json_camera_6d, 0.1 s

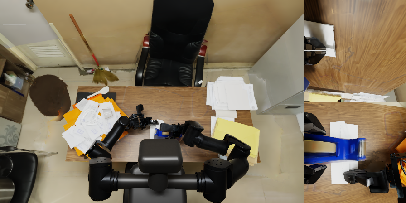R 105 222 1234, -41 29 87, 9 -93 35, 63. L 33 163 1340, 72 14 68, 68 -37 -64, 2. Camera 1342, 0 -36 -93
{"right": {"position": [0.105, 0.222, 1.234], "rotation": [-0.909, -0.219, -0.354, 0.087, -0.932, 0.353], "gripper": 0.063}, "left": {"position": [0.033, 0.163, 1.340], "rotation": [-0.167, -0.919, 0.357, 0.677, -0.370, -0.636], "gripper": 0.002}}

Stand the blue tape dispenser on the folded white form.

{"right": {"position": [0.070, 0.237, 1.233], "rotation": [-0.906, -0.214, -0.364, 0.076, -0.931, 0.358], "gripper": 0.023}, "left": {"position": [0.033, 0.163, 1.340], "rotation": [-0.168, -0.919, 0.356, 0.678, -0.370, -0.635], "gripper": 0.003}}
